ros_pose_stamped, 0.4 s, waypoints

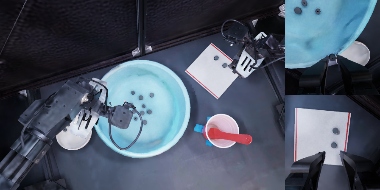R 277 -279 65, 21 15 -97, 56 -83 0, 29. L 243 207 126, -7 4 -100, -81 59 8, 13. Camera 132 98 751, 19 -6 -98, -31 -95 0
right_pose: {position: {x: 0.2774, y: -0.2788, z: 0.0653}, orientation: {x: -0.948, y: -0.290, z: -0.123, w: 0.040}}
right_gripper: {position: 0.0294}
left_pose: {position: {x: 0.2427, y: 0.2069, z: 0.1263}, orientation: {x: 0.453, y: -0.891, z: -0.032, w: 0.023}}
left_gripper: {position: 0.0126}

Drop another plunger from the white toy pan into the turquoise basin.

right_pose: {position: {x: 0.2765, y: -0.2811, z: 0.0593}, orientation: {x: -0.951, y: -0.286, z: -0.116, w: 0.039}}
right_gripper: {position: 0.0300}
left_pose: {position: {x: 0.2450, y: 0.2021, z: 0.1320}, orientation: {x: 0.453, y: -0.891, z: -0.023, w: 0.020}}
left_gripper: {position: 0.0000}
